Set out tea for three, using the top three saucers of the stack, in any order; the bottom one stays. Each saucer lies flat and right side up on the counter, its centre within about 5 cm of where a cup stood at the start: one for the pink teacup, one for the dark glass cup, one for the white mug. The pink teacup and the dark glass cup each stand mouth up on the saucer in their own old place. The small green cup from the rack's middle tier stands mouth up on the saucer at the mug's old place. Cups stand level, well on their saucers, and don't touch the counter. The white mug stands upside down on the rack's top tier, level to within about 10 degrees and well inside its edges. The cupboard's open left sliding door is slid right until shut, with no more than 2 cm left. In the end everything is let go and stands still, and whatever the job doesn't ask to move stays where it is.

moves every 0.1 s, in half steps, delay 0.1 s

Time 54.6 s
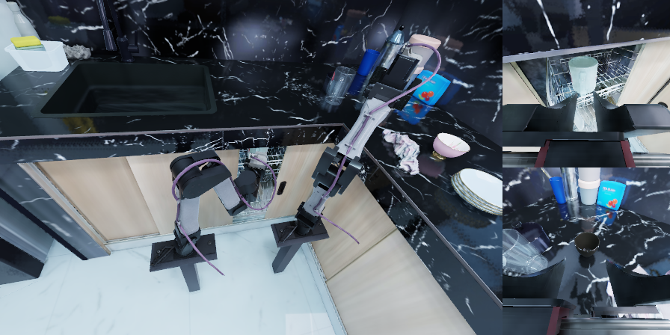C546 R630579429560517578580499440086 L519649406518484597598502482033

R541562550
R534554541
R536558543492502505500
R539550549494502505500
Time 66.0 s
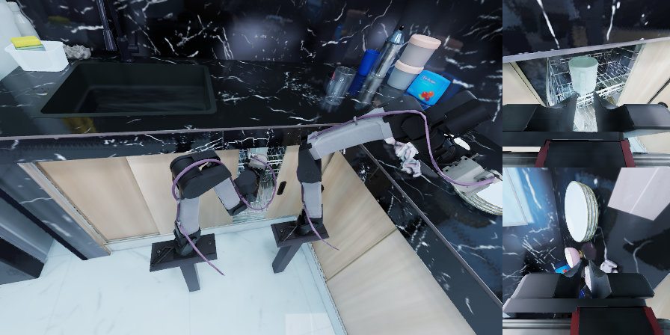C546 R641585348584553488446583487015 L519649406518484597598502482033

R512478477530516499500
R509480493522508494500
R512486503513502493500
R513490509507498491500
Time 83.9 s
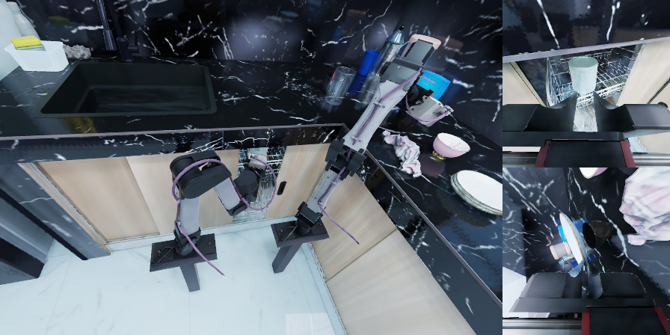C546 R638573415582549529453587484007 L519649406518484597598502482033

R498510546
R501512550498502498493
R499514556498502496493
R493520573498498496493
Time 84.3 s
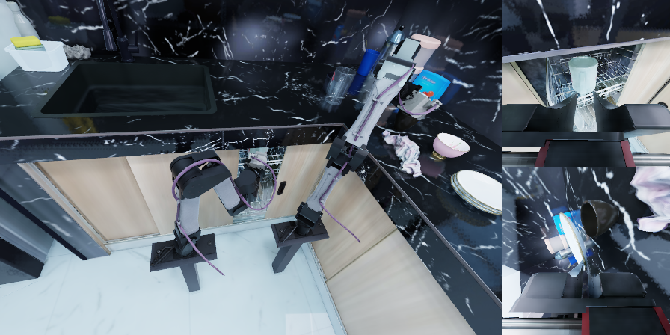C546 R636575425580549533455587481007 L519649406518484597598502482033

R499520550
R504538544496502500493
R504554548494502503493
R498564546492498505493
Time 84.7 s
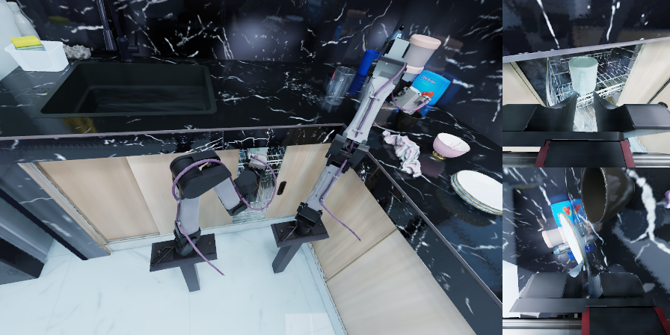C546 R635577436579548538457588480007 L519649406518484597598502482033

R495564531494498505493
R493556511498498502493
R488544497
R487536489
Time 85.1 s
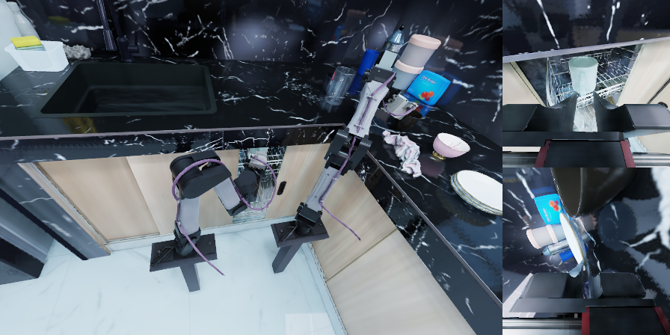C546 R636589444577551539455586477007 L519649406518484597598502482033

R489534487498500502493
R491536487
R493530489
R493524487
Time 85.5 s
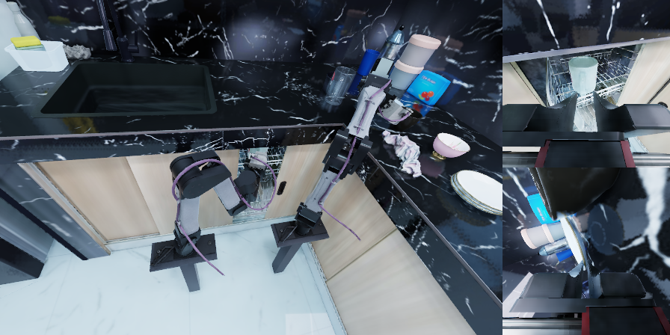C546 R635594445576551540455586476007 L519649406518484597598502482033

R493522487
R493520485
R493520485
R493518485
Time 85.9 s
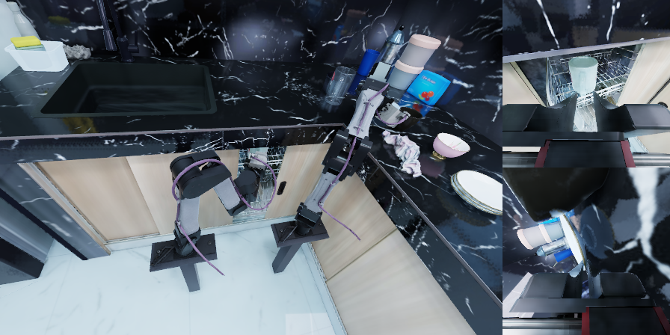C546 R635596445575552541454586476007 L519649406518484597598502482033

R493516485
R495510486
R495506486
R495504486
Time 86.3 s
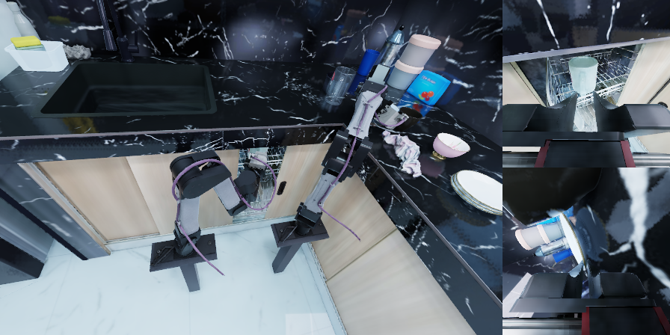C546 R635598445575552541454586476007 L519649406518484597598502482033

R493504487
R493504487500504498514
R497502488500504498509
R499504490500504498507
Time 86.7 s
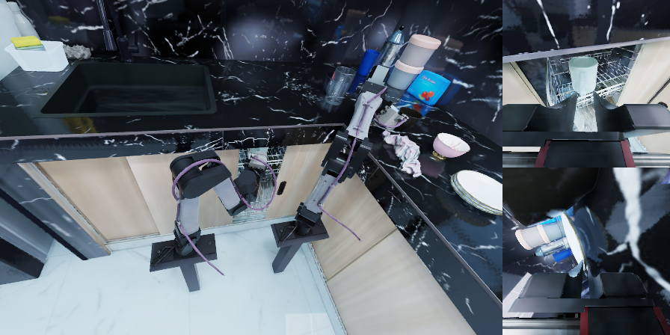C546 R635598444576551541455586476013 L519649406518484597598502482033

R502512496
R502516502
R502510504
R502508504
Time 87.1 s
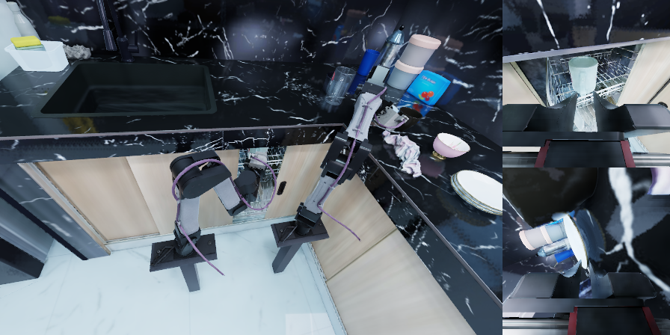C546 R634598442577550540455586477016 L519649406518484597598502482033

R502508504
R502508504
R500508504
R500506504
R500506504
R502506504
R502504504
R502504504
R500504502
hold
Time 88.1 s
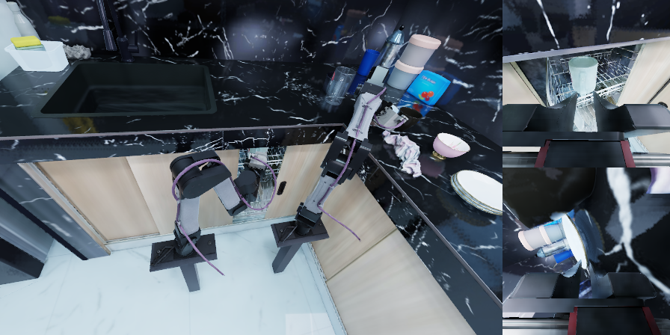C546 R635599443577551539455586477016 L519649406518484597598502482033

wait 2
R492496497
R485490491
R468480483
R457468472
R461448451504506498500
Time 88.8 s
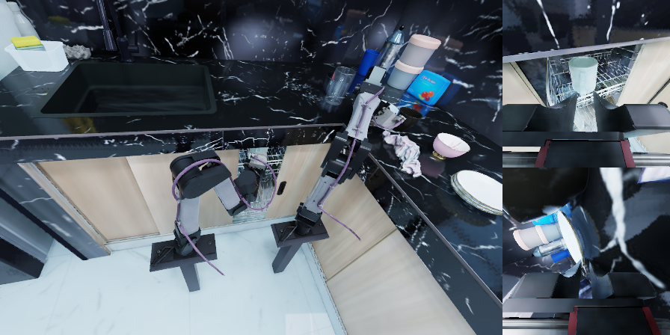C546 R632600443576553538454585474016 L519649406518484597598502482033

R471434430508508497500
R488430413510514495500
R497430404512516495500
R505432399510518495500
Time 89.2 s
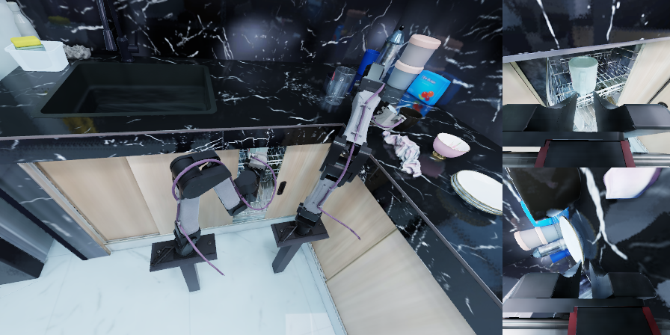C546 R627597435576555535452583473016 L519649406518484597598502482033

R512436394510520495500
R512440394510520495500
R510446395508520495500
R505452419508514495500
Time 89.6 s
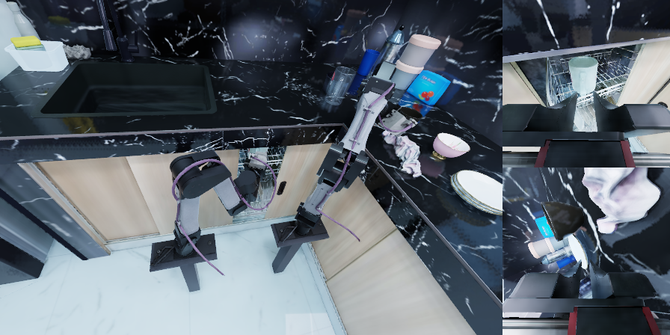C546 R630592420579555527449583478016 L519649406518484597598502482033

R505456421508512495500
R506462413506512497500
R505464401506514497500
R495464426506506497500
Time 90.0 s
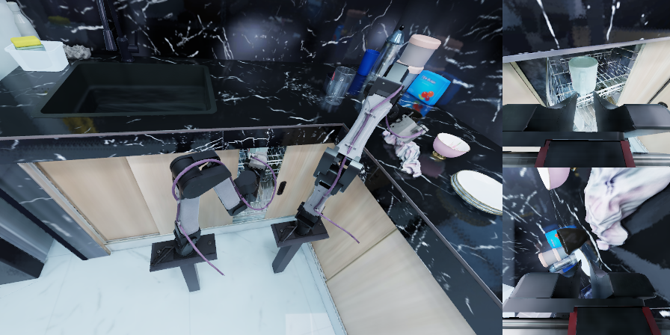C546 R633589408581555519447584485016 L519649406518484597598502482033

R491468428506504497500
R497476424502506498500
R500480412502508500500
R492482432
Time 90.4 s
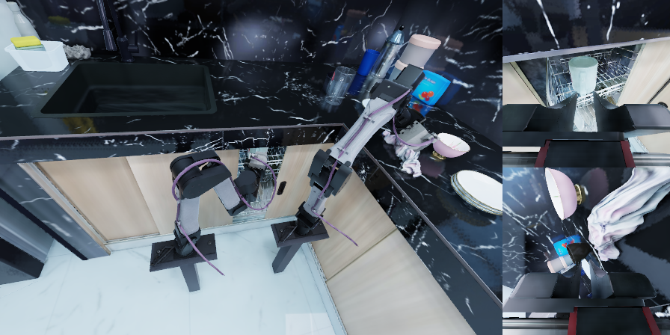C546 R636586395583554512447584491016 L519649406518484597598502482033

R490488437500500500500
R492494432498502500500
R495496420498504502500
R491498445
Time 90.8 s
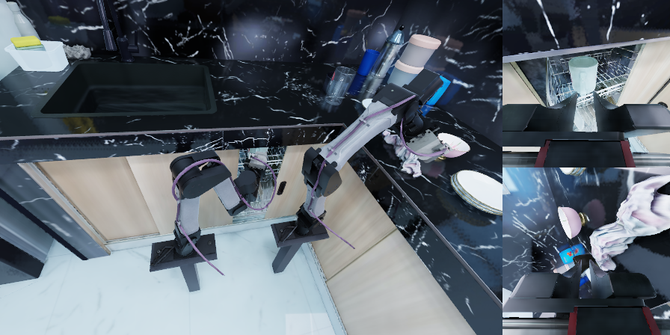C546 R638585381584554505446584497016 L519649406518484597598502482033

R491500451498496502500
R493502444498498502500
R496502430498502502500
R492498455
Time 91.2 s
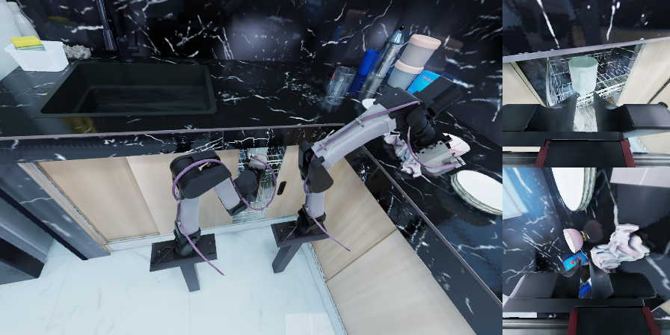C546 R641585368583555497445583501016 L519649406518484597598502482033

R492496459500494500500
R495496450500498500500
R498496434498502498500
R498494458
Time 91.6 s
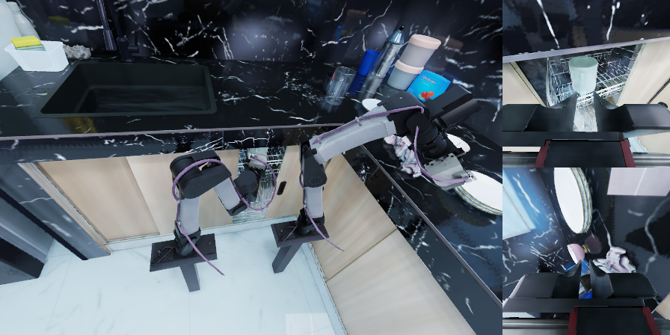C546 R641586358582556492444583505016 L519649406518484597598502482033

R507498463498494498500
R513502465500494498500
R515504462500496498500
R508504479500494500500
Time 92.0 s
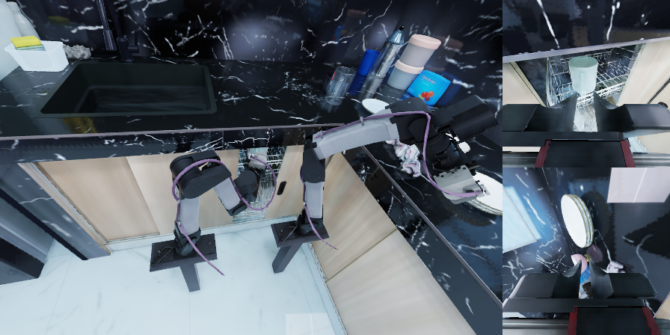C546 R644586346582556486444583509016 L519649406518484597598502482033

R511508493500492500500
R516508499500492498500
R518512498500492500500
R516514497500494500500
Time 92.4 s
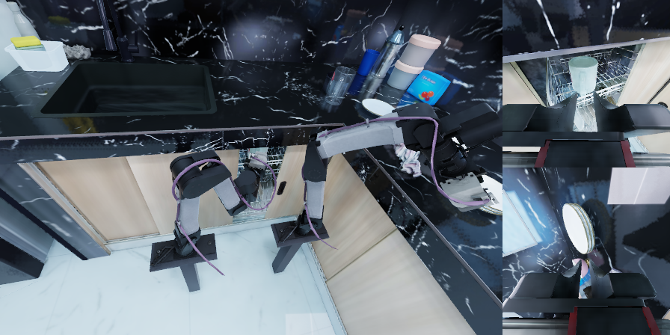C546 R647588343582556486445583509016 L519649406518484597598502482033

R514510497
R506506499
R506506501
R508506501
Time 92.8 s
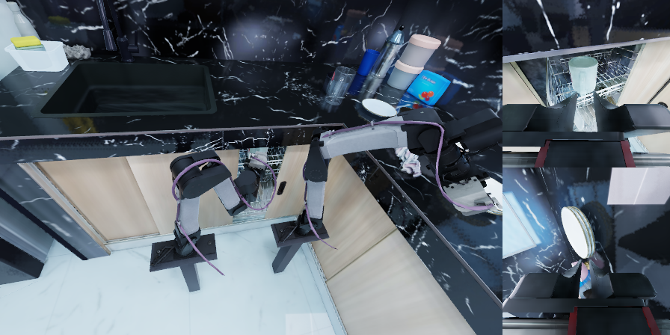C546 R649590342582556486444583508016 L519649406518484597598502482033

R510508503
R506506503
R502504504
R498500504
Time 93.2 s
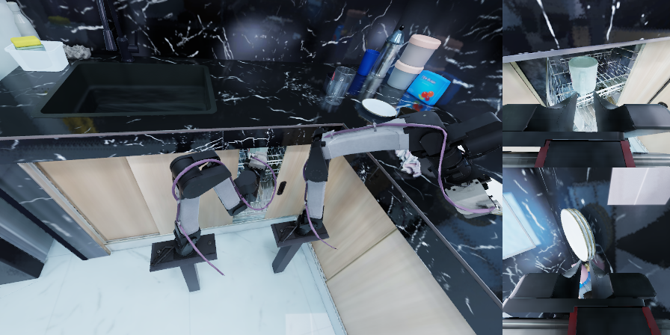C546 R651591341581556486444583508016 L519649406518484597598502482033

R499498506
R499498506
R499498506
R499498506
R498498504
hold
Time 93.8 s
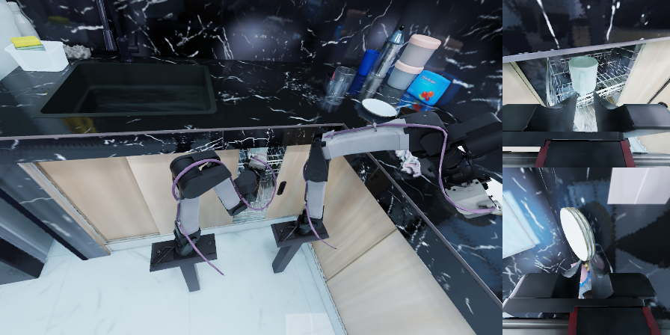C546 R651591342582556488444583508016 L519649406518484597598502482033

hold
hold
hold
R500502498
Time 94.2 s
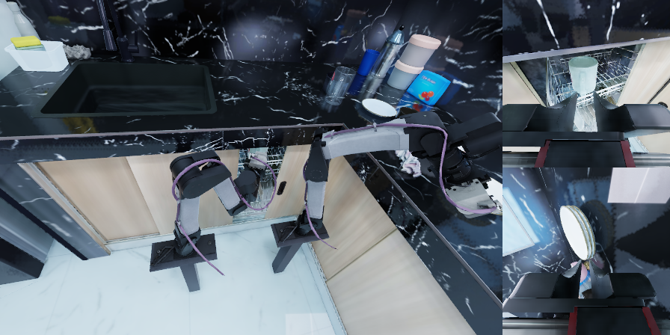C546 R651591342582556489444583507016 L519649406518484597598502482033

R502504496
R504508496
R504506496
R502504500
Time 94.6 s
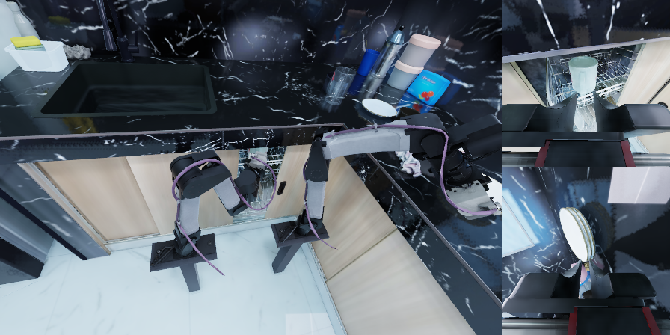C546 R652592342582556489444583507016 L519649406518484597598502482033

hold
hold
hold
R502502500
R504504502
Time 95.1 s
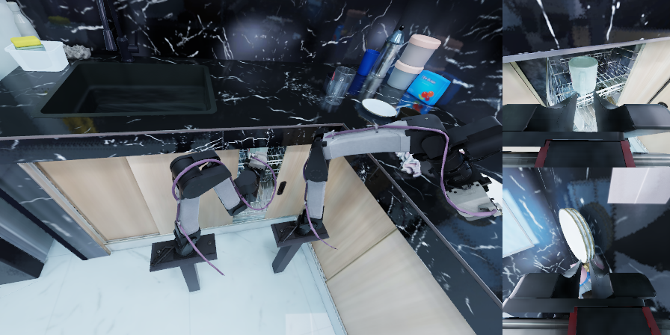C546 R652592341582556489444583507016 L519649406518484597598502482033

R508508501
R510508501
R512508501
R512508499
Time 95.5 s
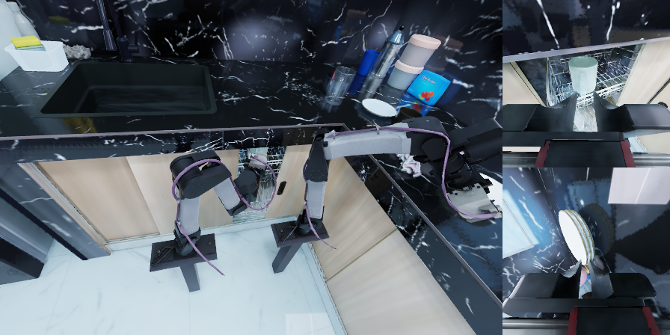C546 R654593341582556488445583507016 L519649406518484597598502482033

R512510501
R508510501
R506508501
R504508502
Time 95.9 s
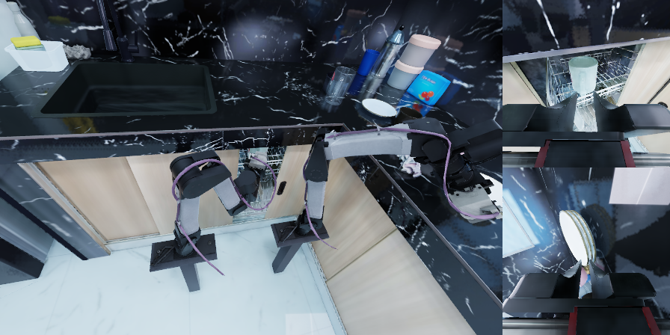C546 R654593341583555488446584506016 L519649406518484597598502482033

R504508502
R504508502
R504508502
R504508500
R504506498
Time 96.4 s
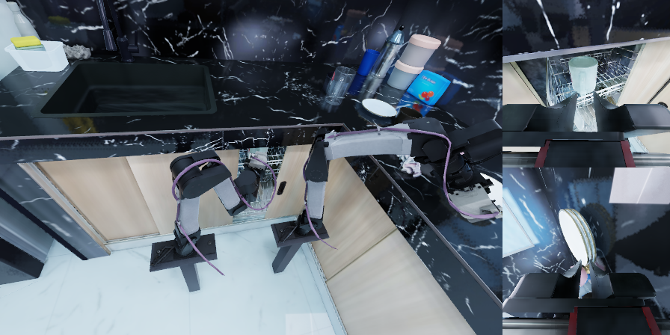C546 R655593342583555489446584507016 L519649406518484597598502482033

R504508498
R502506496
R502506496
R502506496
